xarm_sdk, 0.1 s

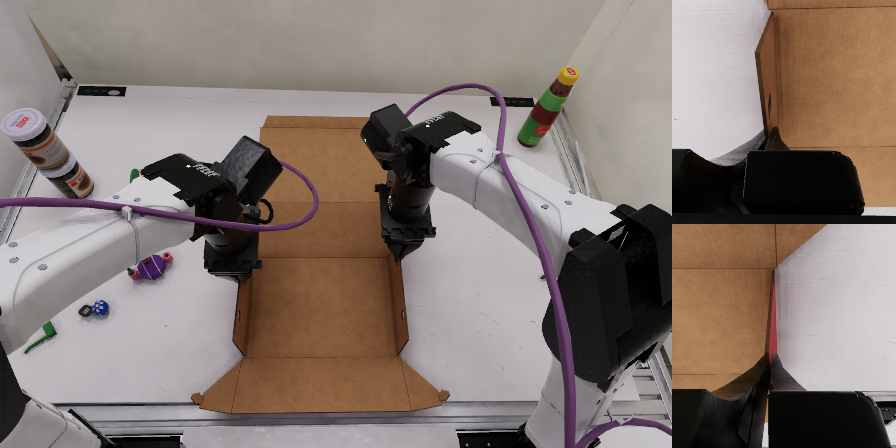R 307 -127 89, 8 -1 -100, 0 -100 1, 2. L 266 126 89, 21 -1 -98, 0 -100 2, 2. Camera -1 5 702, 51 -4 -86, -2 -100 4
right.set_servo_cartesian([307.0, -126.5, 89.3, 179.3, -4.7, 0.2])
right.set_gripper_position(23)
left.set_servo_cartesian([266.2, 126.3, 88.5, 179.1, -12.1, 0.3])
left.set_gripper_position(24)

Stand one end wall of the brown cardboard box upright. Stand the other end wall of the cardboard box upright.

right.set_servo_cartesian([309.5, -126.0, 89.4, 179.5, -5.2, 0.1])
right.set_gripper_position(227)
left.set_servo_cartesian([267.0, 129.2, 88.9, 179.7, -12.3, 0.8])
left.set_gripper_position(233)
